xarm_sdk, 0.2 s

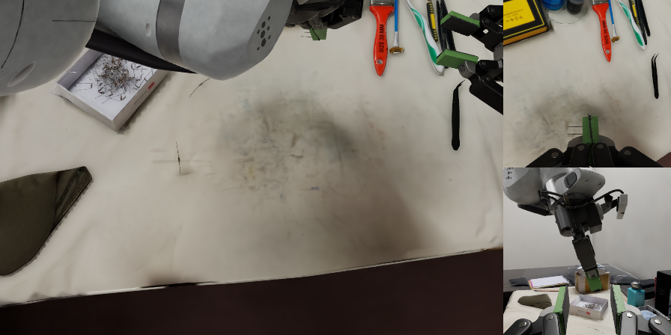R 411 -248 240, 18 95 26, 98 -19 3, 44. L 450 -101 205, 26 -33 -91, -24 -93 27, 0. Camera -10 -3 841, 39 -2 -92, 0 -100 2
right.set_servo_cartesian([410.7, -247.6, 239.6, 6.2, -74.8, -107.0])
right.set_gripper_position(431)
left.set_servo_cartesian([450.1, -100.7, 205.0, 163.6, -18.7, -8.9])
left.set_gripper_position(4)

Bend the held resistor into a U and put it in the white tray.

right.set_servo_cartesian([410.4, -259.5, 246.3, 1.0, -74.1, -100.8])
right.set_gripper_position(424)
left.set_servo_cartesian([449.9, -59.7, 196.0, 164.5, -16.9, -12.0])
left.set_gripper_position(0)
